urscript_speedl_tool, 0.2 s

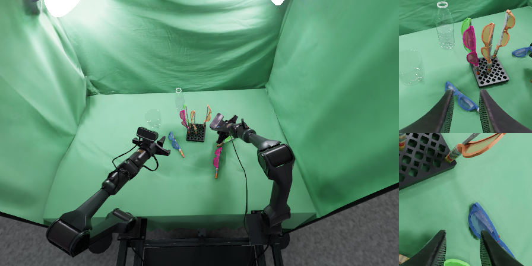R 103 947 615, -23 80 55, 57 -35 74, 28. L -183 801 475, 33 47 82, 93 0 -38, 28. Camera 1026, -1 85 53, 100 2 0

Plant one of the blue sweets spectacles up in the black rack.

speedl(in_tool([-0.074, 0.098, -0.010, 0.11, -0.41, -0.52]), a=5) # right
rq_move(183) # right
speedl(in_tool([0.000, 0.000, 0.000, 0.00, 0.00, 0.00]), a=5) # left
rq_move(183) # left
